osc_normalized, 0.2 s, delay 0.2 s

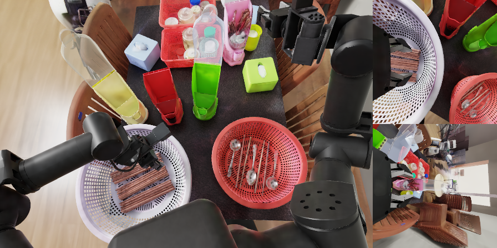R 543 -419 468, 89 -16 -42, -18 -98 0, 53. L 324 72 150, -3 -18 -98, -95 -29 8, 61. Camera 131 -68 937, 34 -2 -94, -32 -94 -10

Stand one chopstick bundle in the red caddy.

[0.000, 0.000, 0.000, 0.000, 0.000, 0.000, 0.02, 0.033, 0.042, -0.170, 0.020, -0.032, -0.071, -0.15]
